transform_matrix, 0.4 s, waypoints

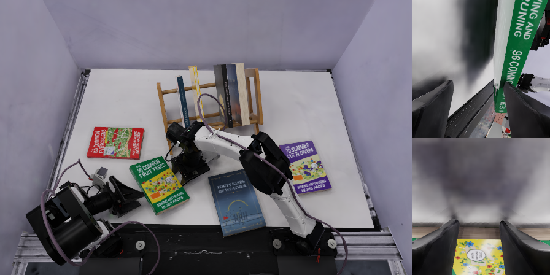R 234 98 12, -9 14 -99, -84 -55 0, 50. L 147 237 40, 52 -72 -45, 24 -38 89, 59. Camera -157 14 953, 51 -1 -86, -1 -100 0
right matrix: 0.541 -0.836 -0.094 0.234 -0.825 -0.549 0.136 0.098 -0.165 0.004 -0.986 0.012; gripper: 0.050
left matrix: 0.816 0.243 0.524 0.147 0.577 -0.378 -0.724 0.237 0.023 0.893 -0.449 0.040; gripper: 0.059

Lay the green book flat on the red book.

right matrix: 0.544 -0.828 -0.136 0.219 -0.806 -0.561 0.189 0.117 -0.232 0.007 -0.973 0.009
left matrix: 0.821 0.154 0.550 0.160 0.571 -0.237 -0.786 0.217 0.009 0.959 -0.283 0.070; gripper: 0.048
